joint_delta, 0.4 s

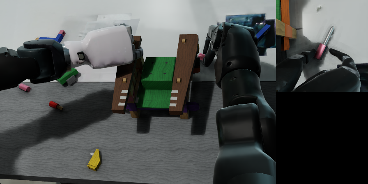R joints -60 -6 -3 63 -64 5 31, 624 -105 8, 1 38 -92, 100 -2 0, 27, tips 3 89 173, 5 139 185, -7 91 119, -28 92 121, -46 95 119. L joints -72 40 -83 7 75 -3 7, 544 54 124, 71 -1 -71, -1 -100 1, 41, tips 14 98 165, 16 163 170, 22 103 108, 41 105 108, 58 110 105. Camera -27 -184 720, 58 25 -77, 16 -97 -19

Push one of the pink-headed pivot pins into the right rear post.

R509501499486499508510502t500501500i500500500 L498498499501497496500459t500500500i500500500
